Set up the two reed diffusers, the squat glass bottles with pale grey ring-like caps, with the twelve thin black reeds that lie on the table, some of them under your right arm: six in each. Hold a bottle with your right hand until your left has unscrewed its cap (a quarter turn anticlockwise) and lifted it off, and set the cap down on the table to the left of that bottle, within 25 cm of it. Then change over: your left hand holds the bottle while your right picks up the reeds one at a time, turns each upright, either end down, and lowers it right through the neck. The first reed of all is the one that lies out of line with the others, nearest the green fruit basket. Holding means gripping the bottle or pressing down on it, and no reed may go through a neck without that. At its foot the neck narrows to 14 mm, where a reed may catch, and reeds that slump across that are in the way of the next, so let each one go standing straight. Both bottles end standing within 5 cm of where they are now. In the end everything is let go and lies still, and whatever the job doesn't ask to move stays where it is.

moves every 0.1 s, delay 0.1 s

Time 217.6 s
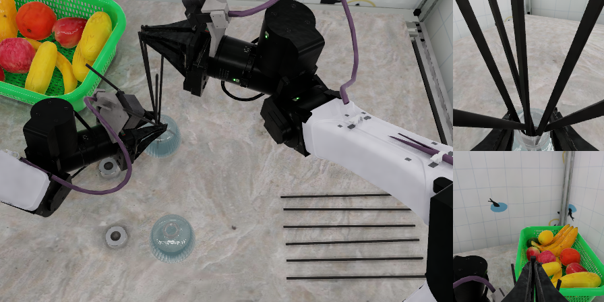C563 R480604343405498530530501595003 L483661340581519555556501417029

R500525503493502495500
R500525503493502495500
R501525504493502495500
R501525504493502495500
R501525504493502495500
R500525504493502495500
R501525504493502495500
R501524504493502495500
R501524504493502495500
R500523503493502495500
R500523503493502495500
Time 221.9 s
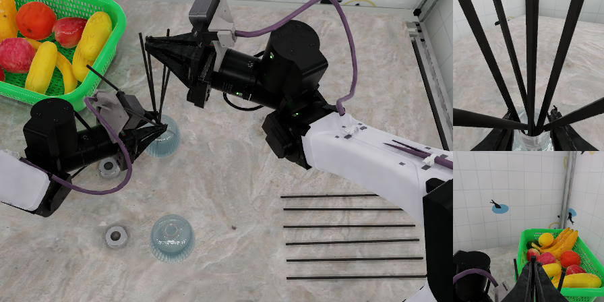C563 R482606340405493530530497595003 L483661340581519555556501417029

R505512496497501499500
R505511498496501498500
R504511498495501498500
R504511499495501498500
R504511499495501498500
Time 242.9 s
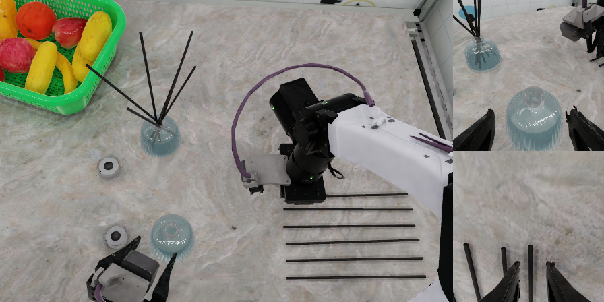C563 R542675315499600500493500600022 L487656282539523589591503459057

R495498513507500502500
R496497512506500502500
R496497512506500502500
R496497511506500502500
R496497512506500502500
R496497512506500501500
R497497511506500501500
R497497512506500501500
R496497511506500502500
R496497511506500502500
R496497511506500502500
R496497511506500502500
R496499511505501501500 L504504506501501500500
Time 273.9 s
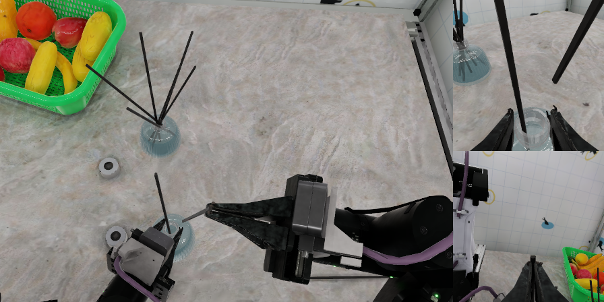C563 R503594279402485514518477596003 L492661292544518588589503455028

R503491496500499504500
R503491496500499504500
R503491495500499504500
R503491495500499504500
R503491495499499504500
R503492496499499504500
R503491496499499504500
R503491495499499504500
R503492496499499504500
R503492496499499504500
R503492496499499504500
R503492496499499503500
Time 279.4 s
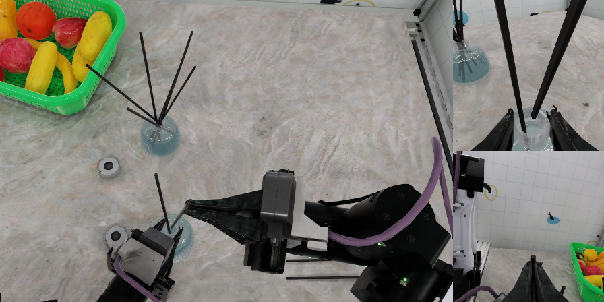C563 R498598281401488512514482597003 L492661292544518588589503455028

R501496499
R501495499
R500495499
R500494499
R500493498502500502500
R499496499501500501500
R497499501
R496503502499500499500
R495506503
R495507503498500498500
R494508504498500498500
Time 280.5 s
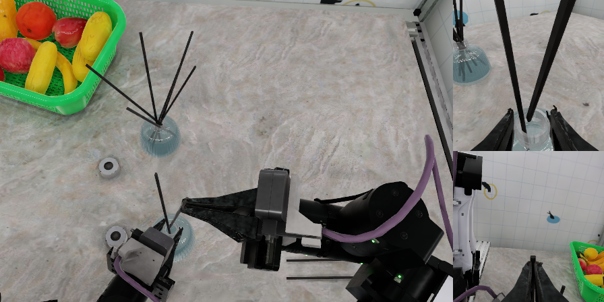C563 R496600282401489512514483597003 L492661292544518588589503455028

R494510504497500497500
R494510504497500497500
R494510504498500497500
R493510504498500497500
R493509506496500498500
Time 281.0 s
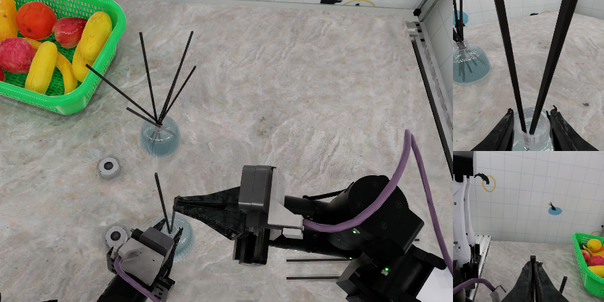C563 R494605284401495512513486598003 L492661292544518588589503455028

R494508507495500499500
R494507508494500500500
R495506509493501501500
R494506507494500500500
R494507505494500500500
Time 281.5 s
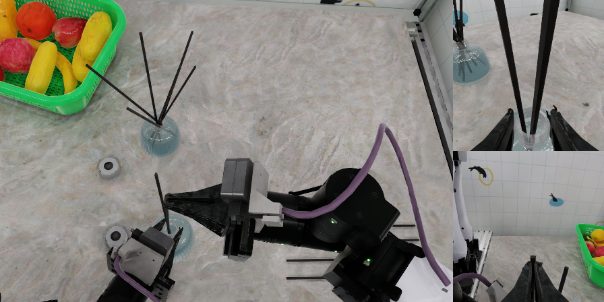C563 R491609287401497513513491599003 L492661292544518588589503455028

R494509504495499499500
R494509504495499499500
R496506503496500499500
R496505502496500499500
R496505502497499499500
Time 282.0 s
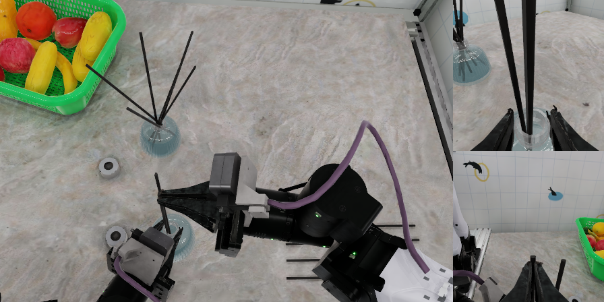C563 R489612289401500514514494599003 L492661292544518588589503455028

R496507502497499499500
R496507502496499499500
R496506502497499499500
R497507501496499499500
R497505501497499499500
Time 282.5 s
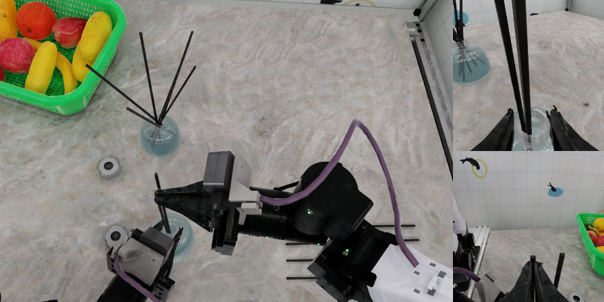C563 R488615290401501514514496599003 L492661292544518588589503455028

R498504500497499499500
R499504500497499498500
R499504499497499498500
R499504499497499498500
R499505499497499498500
R499505499497499498500
R499505499497499498500
R499505500497499498500
R499505499497499498500
R499504499497499498500
R499504499497499498500
R499504499497499498500
R499505499497499498514
R499504499497499498510
R499504500498499499505
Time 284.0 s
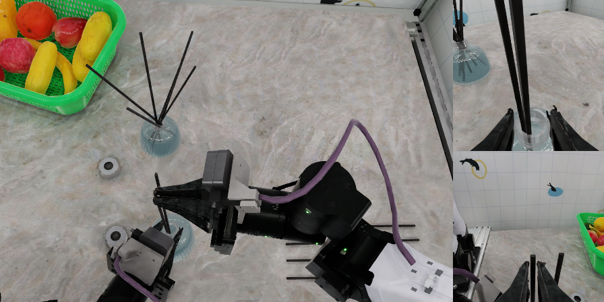C563 R488616290401502514514498599014 L492661292544518588589503455028

R499502499
hold
hold
hold
R516484495
R532469492500499499500
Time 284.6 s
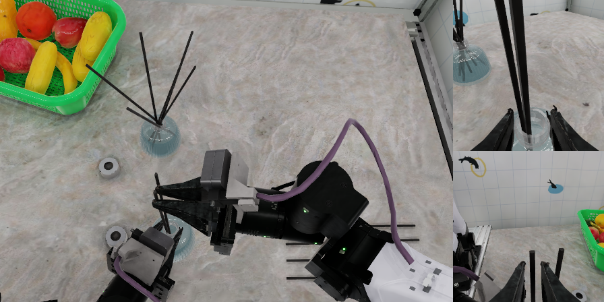C563 R488616290401503514514499599013 L492661292544518588589503455028

R540470489501499495500
R538479489500498490500
R532502488497496484500
R531519489494496479500
R533521487495496479500
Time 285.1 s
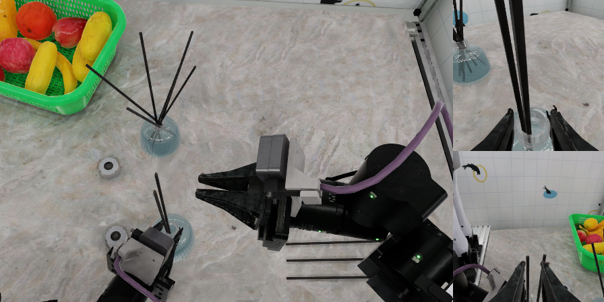C563 R503605290402510516516496599013 L492661292544518588589503455028

R534516485496495480500
R533514484497494481500
R532515484497494482500
R530521487496493479500
R528526491496493477500
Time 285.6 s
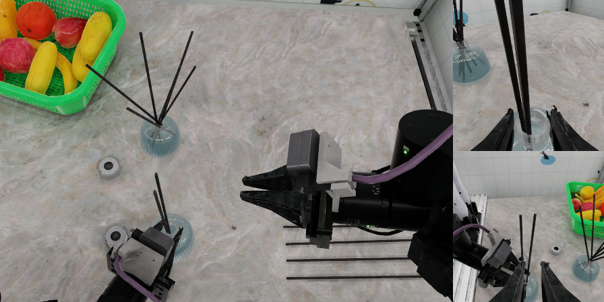C563 R514607290406529518516494598013 L492661292544518588589503455028

R519533502495492475500
R511541509494493474500
R507535507496494479500
R505533511499496479500
R503529515501497479500
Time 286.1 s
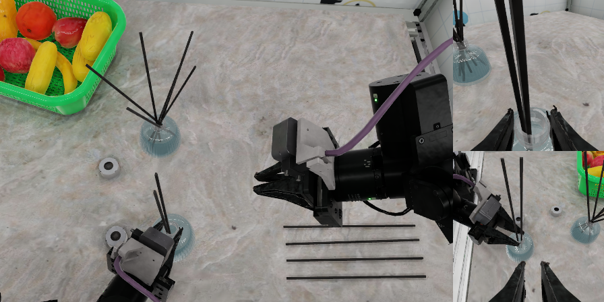C563 R519620297418557511510496599013 L492661292544518588589503455028

R500526518501497481500
R503533520500498478500
R507537519500498476500
R507528513500497480500
R514531509500497478500
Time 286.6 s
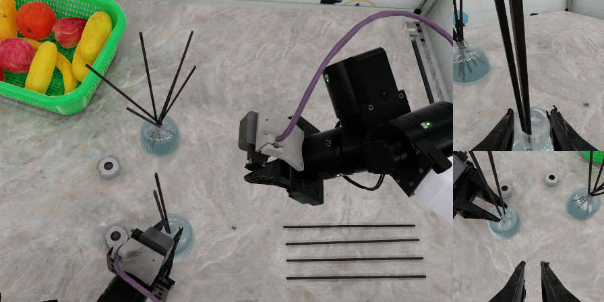C563 R517632306435575509507494600013 L492661292544518588589503455028

R519533505499497475500
R526538499498497472500
R532542494497497471500
R529532491498497477500
R533532484497497477500
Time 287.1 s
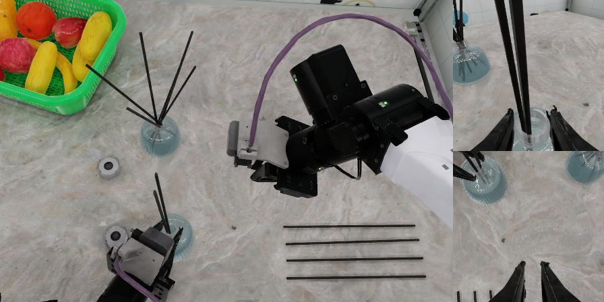C563 R523643310456589511504489599013 L492661292544518588589503455028

R537537478495497476500
R538538474494497476500
R539538474494497476500
R539536475495497476500
R537533476495497477500
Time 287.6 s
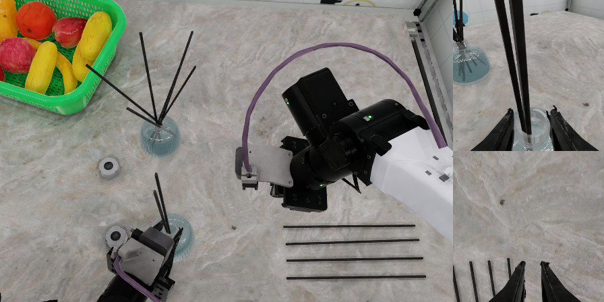C563 R534655306478597510502490599013 L492661292544518588589503455028

R529531482496497482500
R521528488497497487500
R515527492497497490500
R511525494497497492500
R509521494497497494500
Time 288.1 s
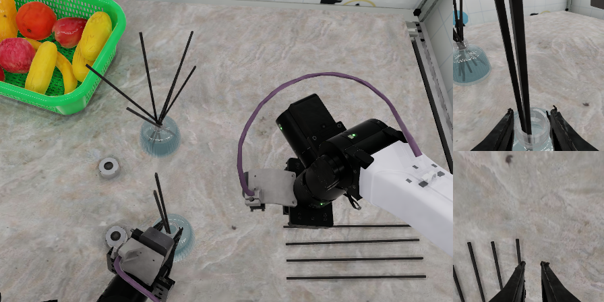C563 R540664304491599508501492600013 L492661292544518588589503455028

R509518493497496495500
R509517492497496495500
R509517491497497495500
R510518490496497494500
R510517490496497494500
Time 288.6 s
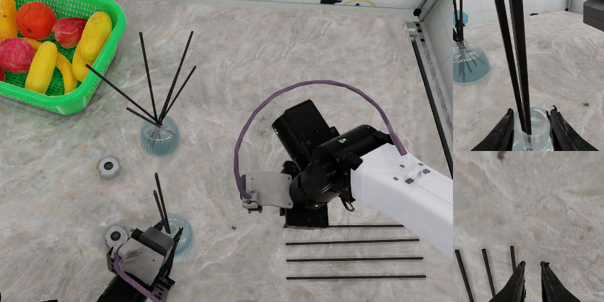C563 R540668304492599509500491600013 L492661291544518588589503455028

R509514490496497495500
R509510490496497495500
R509508489496497495500
R509508489496497495500
R509508489496497495500
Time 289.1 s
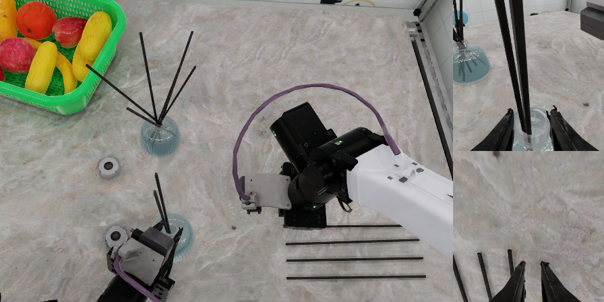C563 R540670305492599510500490600013 L492661291544518588589503455028

R509508488496497495500
R509508488495498495500
R509508487495498495500
R509508487495497495500
R509508488495497495500
R509508488495498495500
R509508488496497495500
R509507488496498496500
R509507488496498496500
R509508488495497495500
R509507488495497495500
R509507488496498495500
R509507488496498496500
R508507489496498496500
R509507488496498496500
R509507488496498495500
R509507488496498495500
R509507487495498495500
R509507487495498495500
R509507487495498495500
R508507488496498496500
R508507489496498496500
R508507489496498496500
R509507488496498495500
R509507488496498495500
R509507488495498495500
R509507487495498495500
R509507488495497496500
R508507488496498496500
R513517481492498493512
R518526474487499491513
R519530472485499490507
R517528473485499490500
R515521478488498492500
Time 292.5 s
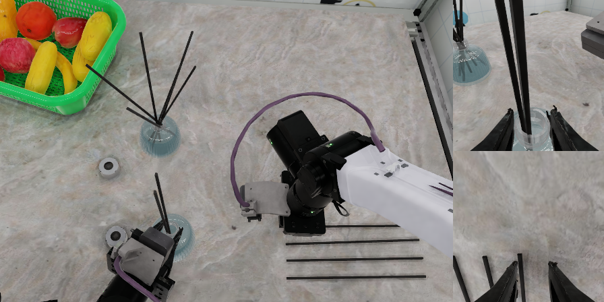C563 R542675302497600502499498600025 L492661291544518588589503455028

R514518480489498492500
R514515480490498493500
R514515480490498493500
R514515480490498493495
R514515480490498493495
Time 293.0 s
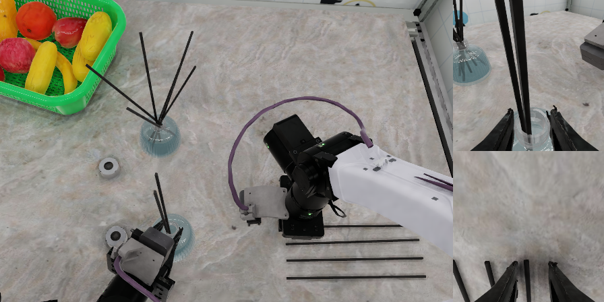C563 R542678301499600499499501600023 L492661291544518588589503455028

R515515479490498493493
R514515478489498493493
R514515478489498493493
R514515476488499493493
R514515475488499493495
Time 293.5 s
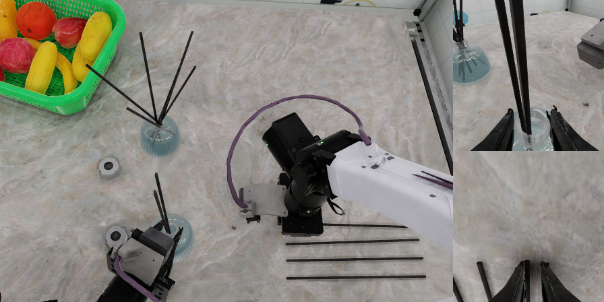C563 R542678303500600501499499600010 L492661291544518588589503455028

R514515473488499494495
R514515472487498494495
R514514472487498494495
R515514471487498494500
R514514472487499494500
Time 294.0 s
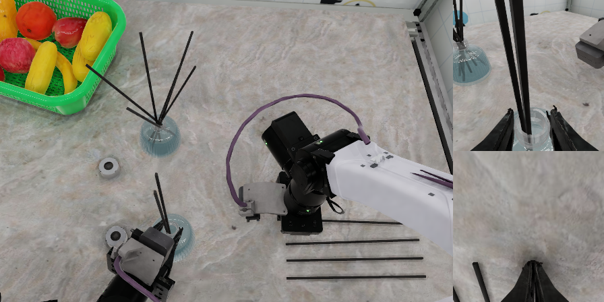C563 R542678303500600501499499600003 L492661291544518588589503455028

R514514472487499494500
R511500476490498496506
R508486480494498497500
R505472484496498499500
R501459490500498501500
R490444491501498506500
R482438486499498510500
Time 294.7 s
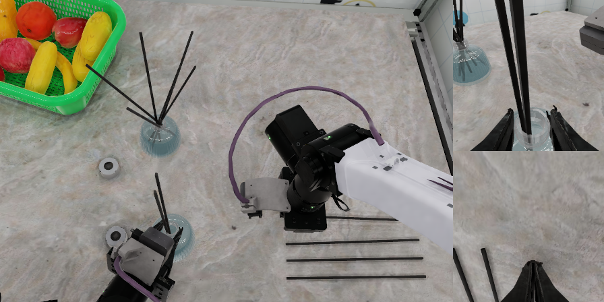C563 R541668305497600506499493600003 L492661291544518588589503455028

R475437477496498515500
R470438472494498519500
R469439469494499522500
R468438469494499524500
R470439470495499525500
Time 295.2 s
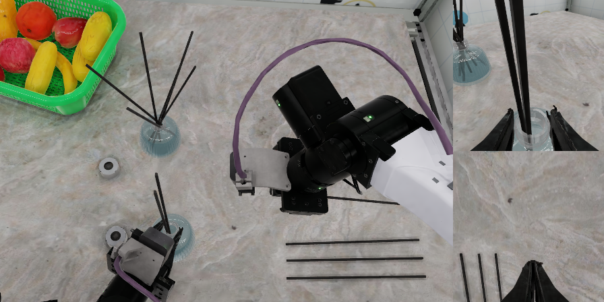C563 R528643304472595512499487599003 L492661291544518588589503455028

R470439471495498526500
R473440471495498527500
R475441472496498527500
R477443472497497528500
R479443473498497529500
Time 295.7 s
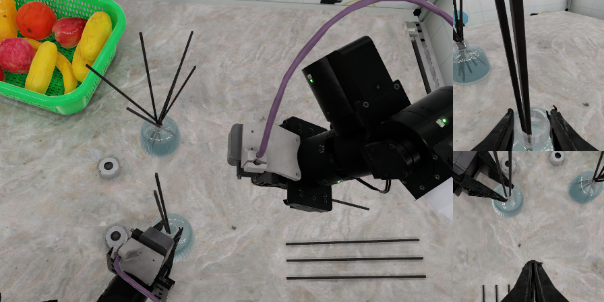C563 R518620298443581513503487599003 L492661291544518588589503455028

R481444476499497529500
R481443480501498530500
R483444482502497531500
R485445482503497532500
R488452482503497532500
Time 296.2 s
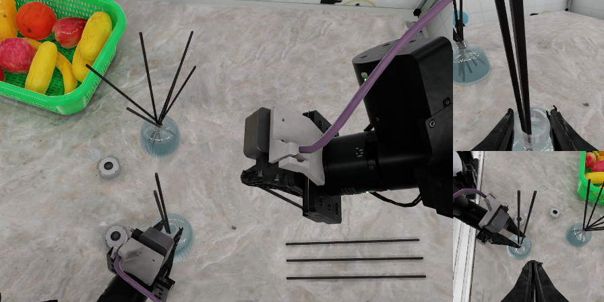C563 R512601291419557514507486599003 L492661291544518588589503455028

R490459483502497531500
R491463484502497530500
R492463486503498531500
R494466486504498530500
R496467486505498530500
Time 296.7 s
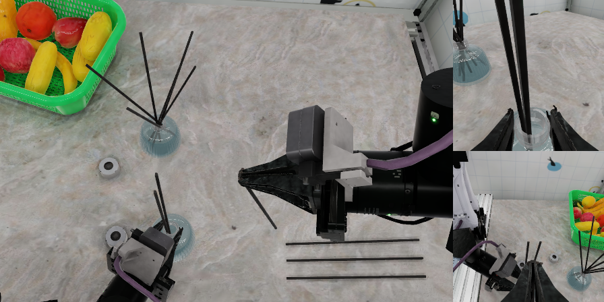C563 R510590286405526515513488598003 L492661291544518588589503455028

R496469486506497529500
R497471486507497528500
R498478486507497527500
R502482488507498526500
R500492495506500520500
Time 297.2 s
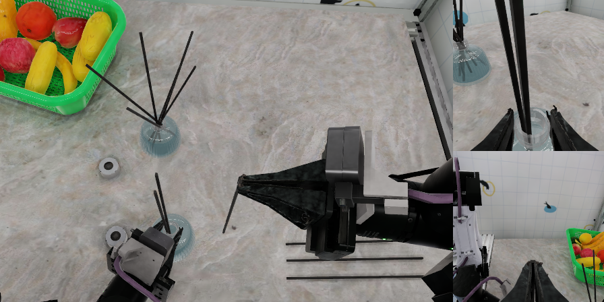C563 R510586282401498515515490598003 L492661291544518588589503455028

R498496500506500514500
R496498504506501509500
R496501506505502506500
R496506507503503504500
R496508507501503503500
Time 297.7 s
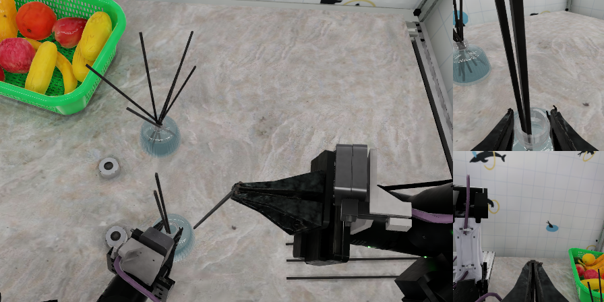C563 R509586281402484511513487598003 L492661291544518588589503455028

R497508507501503502500
R497509507501503502500
R497510507501503502500
R498510506500503502500
R499506505500503502500
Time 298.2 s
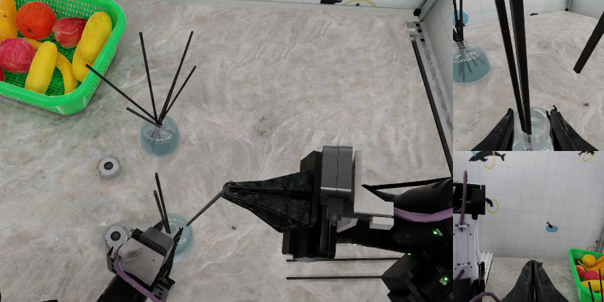C563 R507589282402483511513487598003 L492661291544518588589503455028

R500503504500503501500
R501502503501503501500
R501503503500503501500
R501503503500503501500
R501503503500503501500
R501503503500503501500
R501503503500503501500
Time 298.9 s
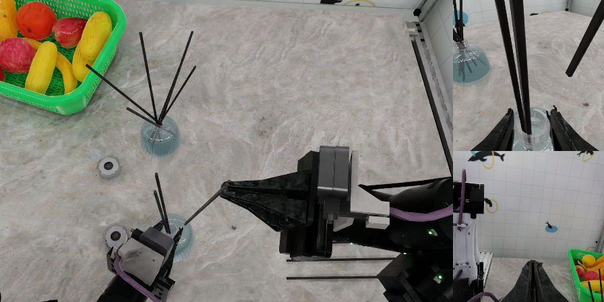C563 R507590283402482511514487598003 L492661291544518588589503455028

R500503503
R500502503
hold
hold
hold
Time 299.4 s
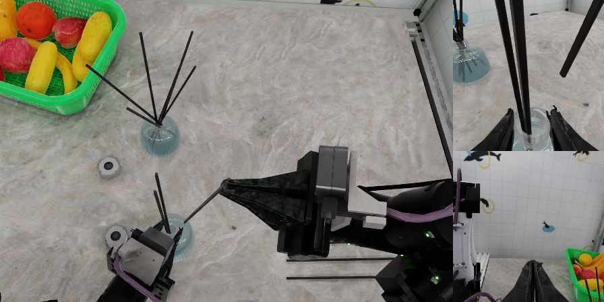C563 R507590284403482514516487598003 L492661291544518588589503455028

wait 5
R495504502500499499500
R492506503499498499500
R489508504
R492506503
R494503502500499500500
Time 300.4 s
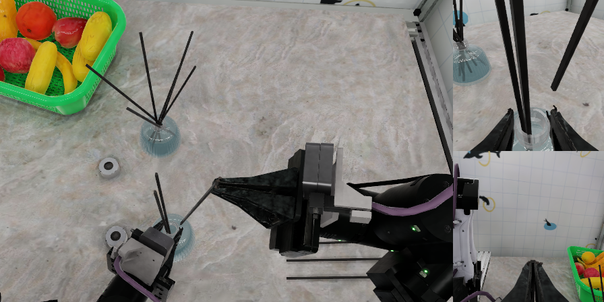C563 R504593285402484513514489598003 L492661291544518588589503455028

R495501502500499500500
R494501501
R493502502500498500500
R493502502
R495500502
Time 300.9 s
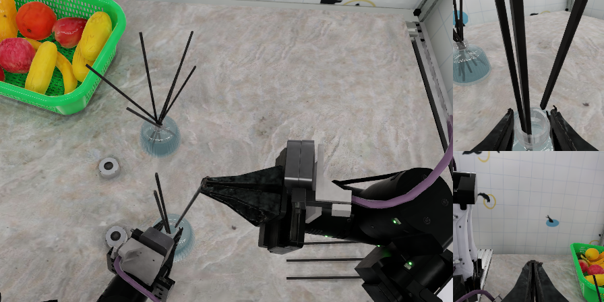C563 R501596286402485512513491599003 L492661291544518588589503455028

R497498500
R499496499
R499497499
R499497499
R499498499
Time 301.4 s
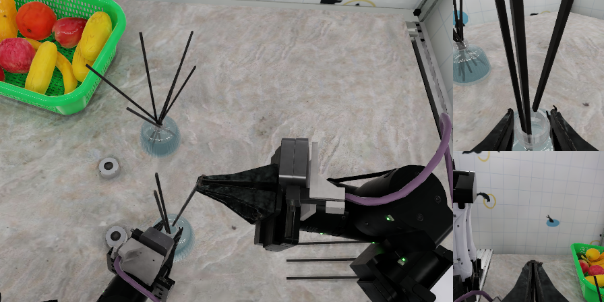C563 R501596286402485511513491599003 L492661291544518588589503455028

R499498499
R499498499
R499498499
R499498500
R500498500
R500498500
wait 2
R500497500
R500496500
R498501503499500499500
R495506506498500498500
R494510508497500497500
R494510508497500497500
R494508507498500498500
R494508507498500498500
R494508507498500498500
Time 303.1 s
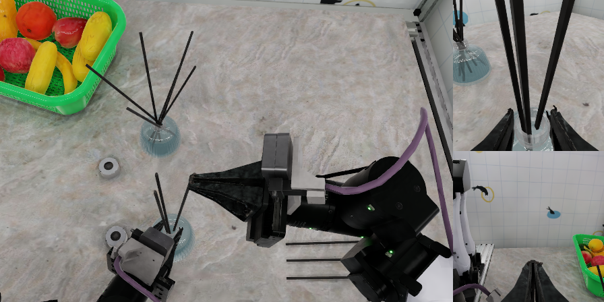C563 R498601289401490512512496599003 L492661291544518588589503455028

R494508507498500498500
R495507507500500498500
R496508506501500498500
R496508506503501497500
R496508506504501497500
